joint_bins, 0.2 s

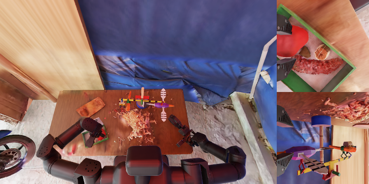R joints -14 -77 69 -99 38 -4 -50, 402 -245 117, 76 65 1, 0 -2 100, 61. L joints -53 75 -70 -115 -59 -70 -56, 289 350 30, 9 7 -99, 45 89 10, 52. Camera 64 8 1268, 45 1 -90, -1 -100 -1

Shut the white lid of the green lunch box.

128 128 128 128 128 128 128 146 112 136 131 124 169 118 100 116
